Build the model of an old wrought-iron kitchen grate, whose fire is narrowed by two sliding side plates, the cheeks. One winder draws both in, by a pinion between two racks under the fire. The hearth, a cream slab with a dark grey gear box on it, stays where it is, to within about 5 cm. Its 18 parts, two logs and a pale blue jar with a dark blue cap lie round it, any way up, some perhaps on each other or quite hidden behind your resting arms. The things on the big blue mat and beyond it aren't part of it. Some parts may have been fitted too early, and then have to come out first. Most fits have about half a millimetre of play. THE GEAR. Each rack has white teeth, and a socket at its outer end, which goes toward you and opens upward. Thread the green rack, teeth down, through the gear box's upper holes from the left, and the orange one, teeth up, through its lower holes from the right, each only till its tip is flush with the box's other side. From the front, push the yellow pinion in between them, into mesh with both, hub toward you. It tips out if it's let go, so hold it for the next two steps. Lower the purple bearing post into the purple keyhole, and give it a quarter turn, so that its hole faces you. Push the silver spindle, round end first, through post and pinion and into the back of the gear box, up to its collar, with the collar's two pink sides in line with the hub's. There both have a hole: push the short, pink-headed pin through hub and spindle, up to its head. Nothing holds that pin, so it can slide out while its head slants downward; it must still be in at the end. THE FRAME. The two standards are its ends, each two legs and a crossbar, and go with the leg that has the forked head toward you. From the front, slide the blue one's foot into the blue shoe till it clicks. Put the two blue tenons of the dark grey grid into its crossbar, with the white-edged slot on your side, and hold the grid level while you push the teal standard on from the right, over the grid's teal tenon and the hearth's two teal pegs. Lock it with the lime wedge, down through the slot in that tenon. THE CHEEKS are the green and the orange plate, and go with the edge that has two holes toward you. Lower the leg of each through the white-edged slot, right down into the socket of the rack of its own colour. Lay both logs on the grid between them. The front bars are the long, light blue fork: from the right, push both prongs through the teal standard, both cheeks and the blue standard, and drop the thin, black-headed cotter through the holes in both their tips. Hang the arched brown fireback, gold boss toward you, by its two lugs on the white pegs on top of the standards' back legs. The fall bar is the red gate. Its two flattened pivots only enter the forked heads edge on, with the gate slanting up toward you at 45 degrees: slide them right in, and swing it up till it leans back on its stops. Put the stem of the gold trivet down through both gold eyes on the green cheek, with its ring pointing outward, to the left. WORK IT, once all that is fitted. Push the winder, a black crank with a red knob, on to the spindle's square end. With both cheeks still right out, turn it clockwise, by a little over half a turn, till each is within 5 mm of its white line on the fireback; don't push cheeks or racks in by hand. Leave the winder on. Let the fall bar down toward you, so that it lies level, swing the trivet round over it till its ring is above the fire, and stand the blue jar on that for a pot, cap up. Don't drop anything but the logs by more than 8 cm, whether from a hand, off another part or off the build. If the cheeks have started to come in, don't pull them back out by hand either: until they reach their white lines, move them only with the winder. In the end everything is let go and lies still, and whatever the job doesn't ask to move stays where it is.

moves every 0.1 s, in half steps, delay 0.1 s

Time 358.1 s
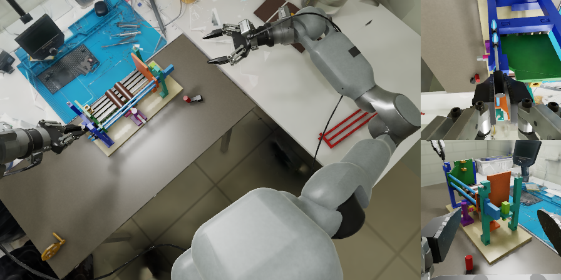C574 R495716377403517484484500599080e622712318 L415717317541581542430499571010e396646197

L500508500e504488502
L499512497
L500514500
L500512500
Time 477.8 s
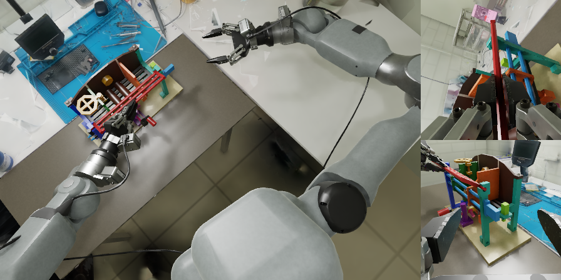C574 R495715377403517485484500599080e624673327 L449718338530525592532588466008e393653197

L503510495521500521493
L503512495521500521493e491530509
L502512496521500521493e492534512
L504510497522500519493
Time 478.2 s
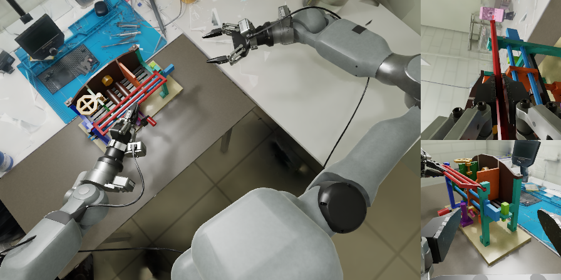C574 R495715377403517485484500599080e624673327 L449720337527514595516597481008e392657200

L503512499524500520493
L502512501520500518493
L500512500515500516493
L500508500512500512493
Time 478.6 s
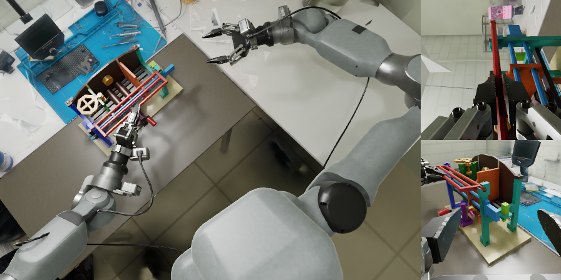C574 R495715377403517485484500599080e624673327 L450722337526503597502600496008e391662205

L500504500509500509493
hold
Le499508493
Le499508493
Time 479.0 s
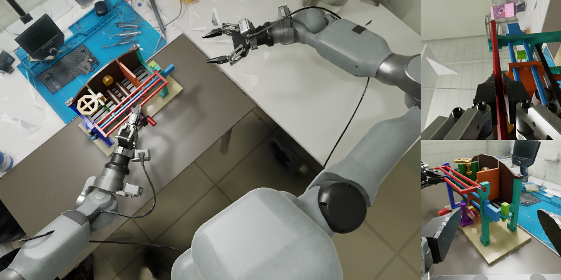C574 R495715377403517485484500599080e624673327 L450723337525500597497600501008e390663207

hold
hold
hold
L498498499500500500524
L498498499500500500524
